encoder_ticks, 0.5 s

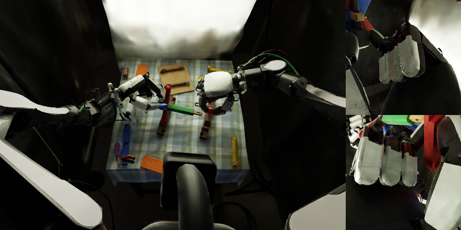R joints -20 -67 84 -91 60 19, 389 -97 96, -69 24 -68, -26 -96 -7, 12, tips 45 91 65, 45 53 70, 24 75 6, 38 73 -9, 50 73 -26. L joints 56 -63 74 2 -53 -6, 426 79 97, -24 -97 7, 97 -24 4, 16, tips 39 -93 70, 39 -50 72, 23 -73 11, 38 -73 -4, 48 -73 -18. Camera -12 25 755, 50 1 -86, 3 -100 1
1823,1285,2999,1009,2731,2261,12,45,91,65,45,53,70,24,75,6,38,73,-9,50,73,-26,2689,1329,2888,2074,1439,1981,16,39,-93,70,39,-50,72,23,-73,11,38,-73,-4,48,-73,-18

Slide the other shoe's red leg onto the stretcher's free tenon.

1814,1276,3009,1007,2723,2245,0,45,91,65,45,53,70,24,75,6,38,73,-9,50,73,-26,2689,1329,2888,2074,1439,1981,0,39,-93,70,39,-50,72,23,-73,11,38,-73,-4,48,-73,-18
